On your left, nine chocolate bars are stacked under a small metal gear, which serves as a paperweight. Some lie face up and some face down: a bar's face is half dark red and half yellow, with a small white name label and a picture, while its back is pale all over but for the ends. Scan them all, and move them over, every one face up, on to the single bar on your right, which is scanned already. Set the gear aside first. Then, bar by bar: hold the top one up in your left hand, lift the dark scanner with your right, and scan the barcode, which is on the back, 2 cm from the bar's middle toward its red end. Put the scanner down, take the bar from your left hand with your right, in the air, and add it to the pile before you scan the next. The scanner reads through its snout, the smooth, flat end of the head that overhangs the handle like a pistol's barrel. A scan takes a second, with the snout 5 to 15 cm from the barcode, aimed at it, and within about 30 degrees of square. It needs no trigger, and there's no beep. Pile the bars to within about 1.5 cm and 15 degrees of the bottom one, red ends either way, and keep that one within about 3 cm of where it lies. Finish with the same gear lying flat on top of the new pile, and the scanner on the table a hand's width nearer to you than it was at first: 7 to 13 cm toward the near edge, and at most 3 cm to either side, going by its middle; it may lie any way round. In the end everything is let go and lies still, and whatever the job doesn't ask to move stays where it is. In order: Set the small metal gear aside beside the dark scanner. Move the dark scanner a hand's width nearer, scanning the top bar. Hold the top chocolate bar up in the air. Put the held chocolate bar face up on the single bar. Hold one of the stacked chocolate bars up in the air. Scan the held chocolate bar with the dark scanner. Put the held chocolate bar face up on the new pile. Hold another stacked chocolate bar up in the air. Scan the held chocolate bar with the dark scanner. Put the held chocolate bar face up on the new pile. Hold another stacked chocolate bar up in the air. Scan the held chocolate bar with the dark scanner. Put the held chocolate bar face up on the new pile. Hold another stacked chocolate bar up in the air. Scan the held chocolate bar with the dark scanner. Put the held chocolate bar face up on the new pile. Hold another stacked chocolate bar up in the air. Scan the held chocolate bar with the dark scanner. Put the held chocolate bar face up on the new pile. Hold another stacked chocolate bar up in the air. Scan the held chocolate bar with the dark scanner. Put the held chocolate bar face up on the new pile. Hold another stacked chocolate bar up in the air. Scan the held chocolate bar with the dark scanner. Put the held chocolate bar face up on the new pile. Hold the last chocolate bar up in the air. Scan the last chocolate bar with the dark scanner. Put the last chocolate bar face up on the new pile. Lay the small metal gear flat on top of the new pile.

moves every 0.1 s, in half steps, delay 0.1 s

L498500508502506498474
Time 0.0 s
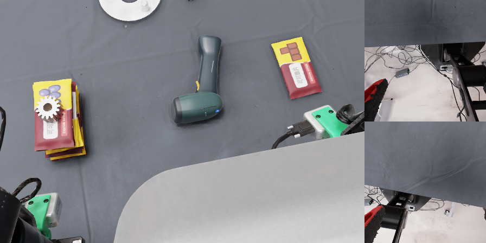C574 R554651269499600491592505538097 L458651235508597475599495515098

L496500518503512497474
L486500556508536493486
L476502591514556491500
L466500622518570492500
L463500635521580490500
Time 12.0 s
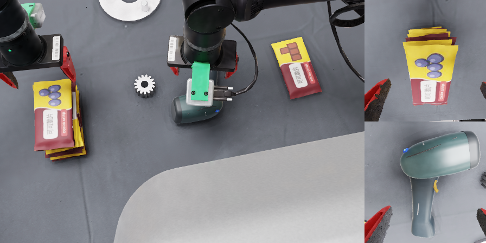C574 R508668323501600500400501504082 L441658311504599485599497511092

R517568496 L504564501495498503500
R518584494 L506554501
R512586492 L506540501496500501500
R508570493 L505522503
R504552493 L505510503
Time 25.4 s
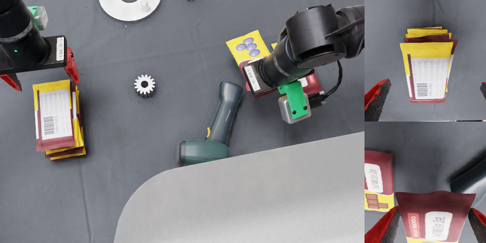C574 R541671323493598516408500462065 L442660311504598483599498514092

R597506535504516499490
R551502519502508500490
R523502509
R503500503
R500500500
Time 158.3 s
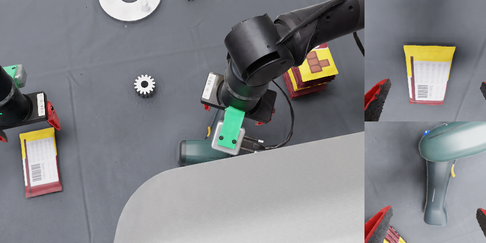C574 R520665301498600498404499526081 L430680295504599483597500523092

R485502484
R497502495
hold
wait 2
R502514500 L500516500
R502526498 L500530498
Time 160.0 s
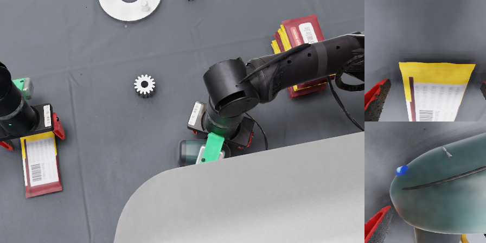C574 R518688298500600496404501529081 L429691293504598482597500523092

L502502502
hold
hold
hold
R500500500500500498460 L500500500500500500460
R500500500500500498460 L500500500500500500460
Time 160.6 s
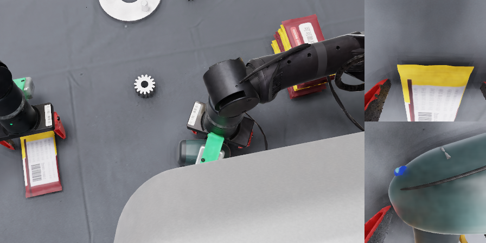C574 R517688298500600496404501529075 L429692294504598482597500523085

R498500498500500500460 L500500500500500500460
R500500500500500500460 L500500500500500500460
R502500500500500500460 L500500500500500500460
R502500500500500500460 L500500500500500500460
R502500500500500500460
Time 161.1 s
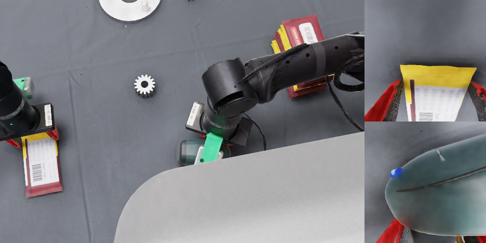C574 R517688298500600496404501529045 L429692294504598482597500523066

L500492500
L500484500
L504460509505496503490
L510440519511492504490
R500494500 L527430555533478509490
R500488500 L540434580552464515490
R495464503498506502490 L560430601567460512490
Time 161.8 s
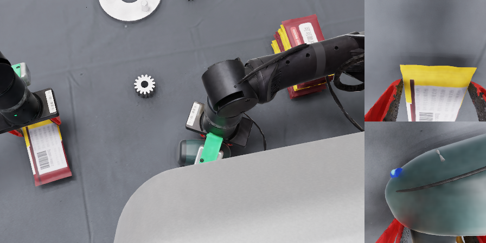C574 R517688297500600496404501529045 L433682301499600498593501537066

R492440500495510503490 L573426610574456508490
R476426517485534505490 L584424616578458498490
R462428525472556508490 L586426613579462494490
R450426534460574506490 L578432603573466491490
R443420535451582500490 L581442591568474488490
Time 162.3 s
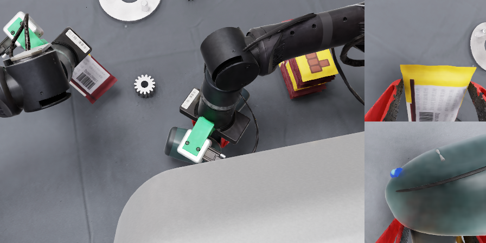C574 R512676295494597476417508555045 L447663331483579559569467564066

R441418536446582493490 L561462560547484490490
R438418532443578488490 L542480534526492493490
R444430521450562487490 L516492514511494496490
R453444517458546487490 L503496505
R471464510475526493490
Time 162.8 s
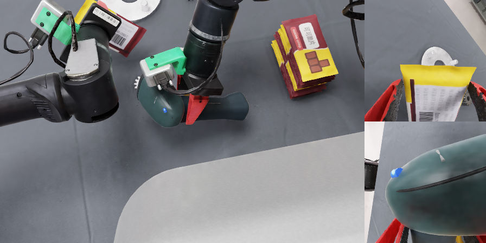C574 R501660301476578443470550581045 L458657342480560578559444558066

R482480506493510496490 L498496502
R492486500 L496498501
R494488501 L498498502
R496488501
R496490501
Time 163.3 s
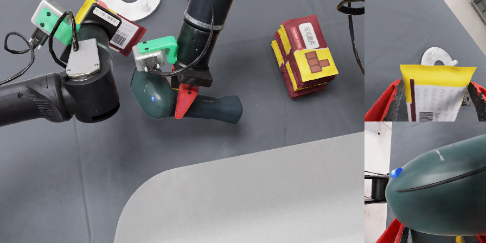C574 R498658301473575439478557579045 L458657342480560578559444558066

R496490501
R498492502
R500496500
hold
hold
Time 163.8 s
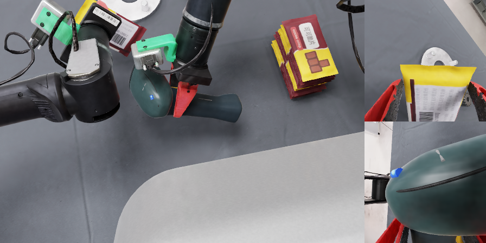C574 R497656302473575439478557579045 L458657342480560578559444558066

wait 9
R502504500503496503490
R506508499507492504490
R522528494528472510490
R535544491546452516490
R548558486554434516490
R557568484559424513490
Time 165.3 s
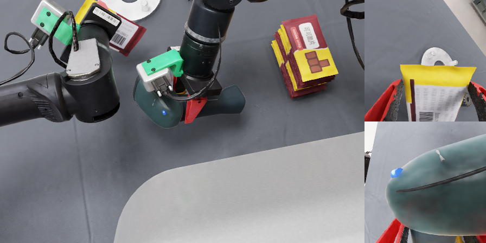C574 R502662301480586453453533582045 L458657342480560578559444558066

R560572478558418506490
R558574478553416501490
R548582478540428494490
R538588475530444492490
R521572478515468495490
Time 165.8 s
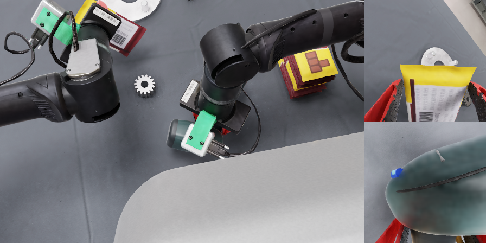C574 R515679300497600491408501539045 L458657342480560578559444558066

R509554475503486497490
R504528491
R501516496
R498508498
R497504497
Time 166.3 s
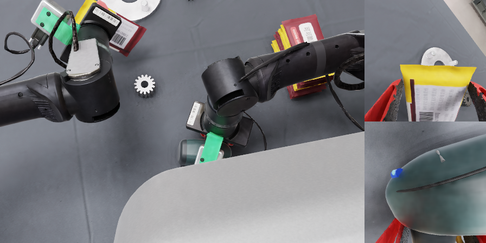C574 R517688298500600495404502529045 L458657342480560578559444558066

R497504497
R497504497
R498504498
hold
hold
R500500500500500500540
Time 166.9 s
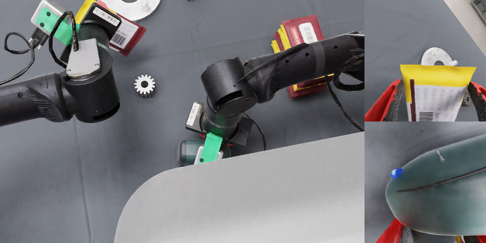C574 R517688297500600495404502529045 L458657342480560578559444558066

R500498502500500500540
R500474500500500500537 L502496498496506499490
R500450500500500500517 L505494497495512497490
R499416504503500505500 L521478490481532486490
R498396510504502509500 L529468482468550477490
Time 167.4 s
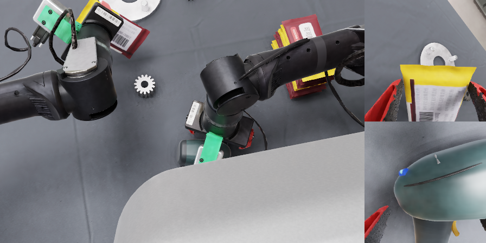C574 R517682296500600495404501529086 L461657341488564576562445557066

R494396511511504533500 L529448480463554463490
R490406516517506555500 L527446477459552452490
R497408512517508573500 L529448478462546441490
R502406511517512583500 L535454481465538433490
R509406508516512587500 L540466478471532426490
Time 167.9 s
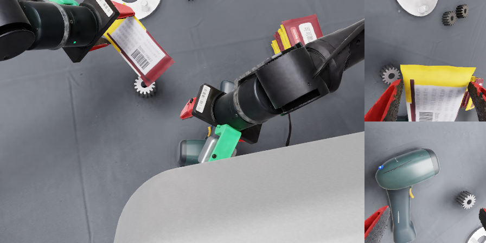C574 R510658296456590505415456529086 L474648333550577539564437543066

R510410508516512587500 L549472474474530419490
R512422501511512582500 L554484469482532414490
R513434497508510577500 L560490466489534408490
R513462497505506552500 L568496461502538404490
R511488494500504529500 L570504462510540406490
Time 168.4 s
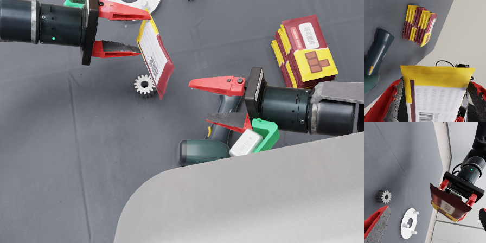C574 R507634297408533520472407523086 L486640325596526507522409535066

R487502501497502514500 L562510468513534429490
R468512505 L558508476517528448490
R451516508 L539500488512516472490
R441514506 L523498499503506488490
R454510503 L508496500
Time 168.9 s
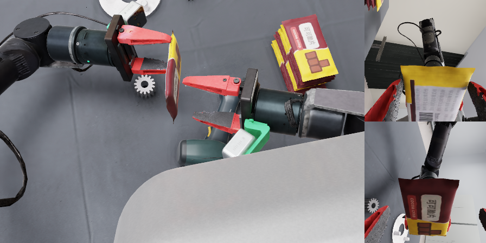C574 R502634298405523521481404523086 L497642318596480483484404523066

R467506499 L499498504
R486504499 L498496502
R496504501 L500496500
hold
hold
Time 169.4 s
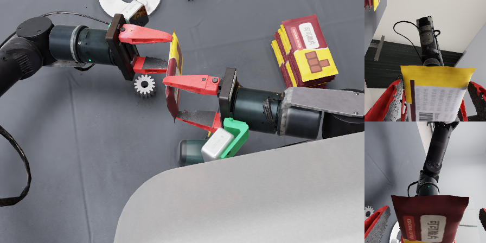C574 R496635298405523520482404523086 L497641318596479483483404523066

hold
hold
R500502502500500500460
R500502500500500500460
R500500500500500500460
R500498500500500500460
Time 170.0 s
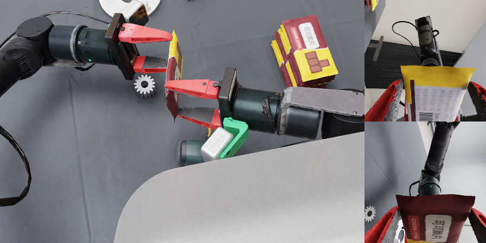C574 R496636299405524520481405524066 L497641318596478483482404523066

R500498500500500500460
R500498500502500500460
hold
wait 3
L498500502500500500527
L498500502500500500527
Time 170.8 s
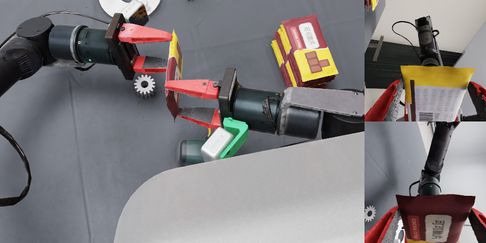C574 R496636299405524520481405524066 L497641318596478483482404523067

L472506504500500502523
L449512508500500502505
R508502502501500494490 L436518494501498523500
R515504505502500490490 L433522477501498541500
R552510523511500468490 L410514454507498565500
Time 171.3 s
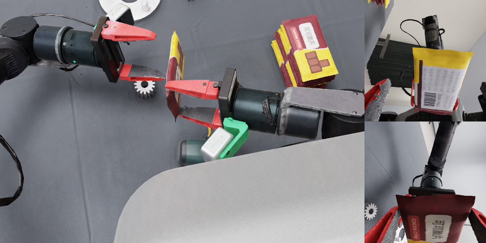C574 R497637299406526521479405523066 L490644316597487481492403524092

R587516541522498447490 L390518440509494584500
R621512565527496432490 L378512429513494591500
R637512574529492422490 L378512429513492591500
R644508580527488420490 L383510428515492591500
R643508578523484421490 L389510427515494591500
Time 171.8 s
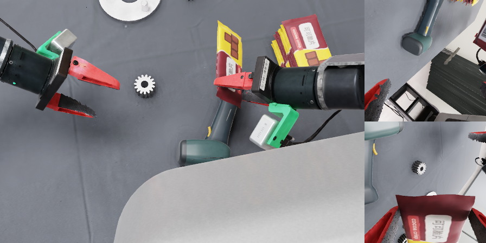C574 R522645307431569521429429502066 L466652300579559483561424520092

R641510577517480422490 L393510426515494591500
R637510574511478421490 L396510424517494592500
R615508564504480433490 L412508434516494579500
R591508550500482445490 L426508443512496566500
R551504527499490467490 L457506464508498539500
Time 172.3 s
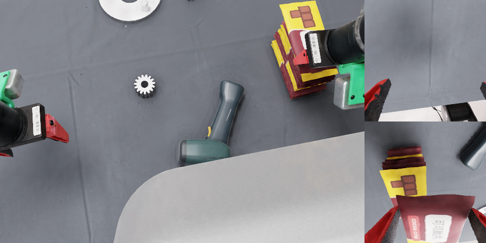C574 R556649324485597521403490477066 L441656282514599496597487520092

R520500512499496485490 L479502481504500517500
R505498505 L491502494501498506500
L495502495
hold
hold
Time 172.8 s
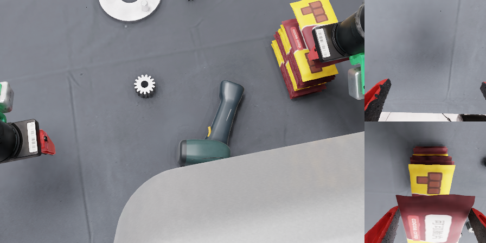C574 R561650326495598520404500474066 L437656279501600499598500521092

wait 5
R500516500
R500530500
R499554496
R500572492
R498568489
R498556489
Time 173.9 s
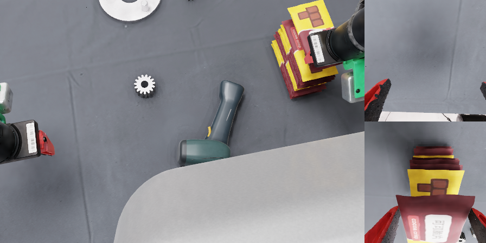C574 R561658328496598521403501474065 L437656279500600499598500521092

R498536491
R497520493
R497510495
R497506497
R496504499
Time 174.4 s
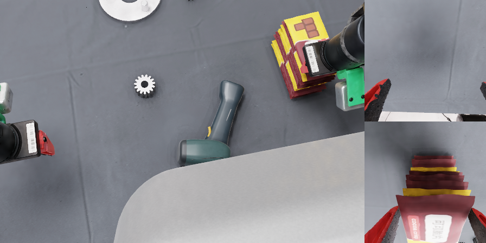C574 R561664327496598520403501474065 L437656279500600499598500521092

R496504499
hold
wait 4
R500498500500500500519
R500496500500500500519
R498476500500500500516
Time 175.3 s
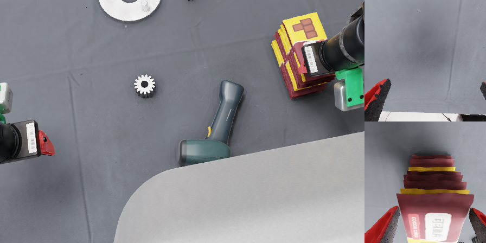C574 R561664327496598520403501474074 L437656279500600499598500521092

R496458499
R465460503504492501500
R434474500506486501500
R389498493506478501500
R358512492506472501500
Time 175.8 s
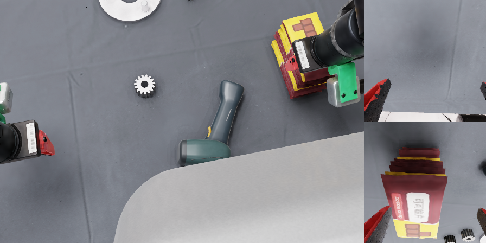C574 R553659326494598521405500468083 L437656279500600499598500521092

R339524488505468503500
R336532481503468503500
R337536479503470503500
R335536479503470503500
R335538479503470505500
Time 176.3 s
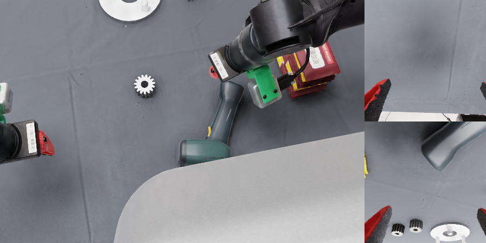C574 R518664327486596525415502448083 L437656279500600499598500521092

R335540479503470505500
R353538479503474505500
R368536478501478504500
R412524481499486504500
R450514483500492502500
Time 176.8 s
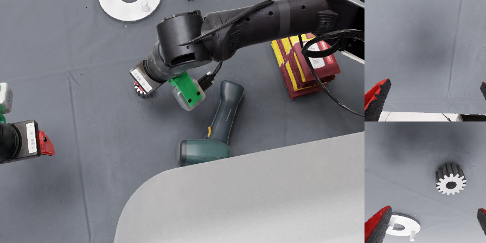C574 R484673326478594525428501431083 L437656279500600499598500521092

R482506490
R497504497
hold
hold
R502516500500502500489
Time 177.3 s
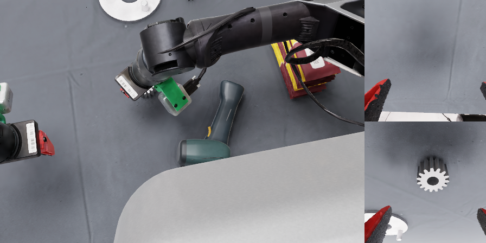C574 R480674324476594524430500429083 L437656279500600499598500521092

R500530500500502500489
R499556496502500502493
R499574494
R503572488498500502500
R501560488
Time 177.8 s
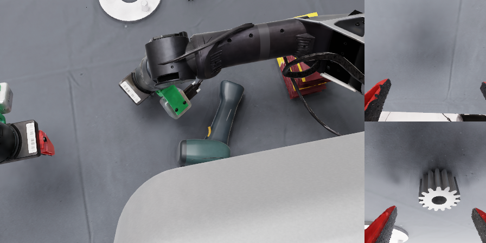C574 R480684325475593526430501429072 L437656279500600499598500521092

R500534492500500502500
R497518493
R499506496
hold
hold
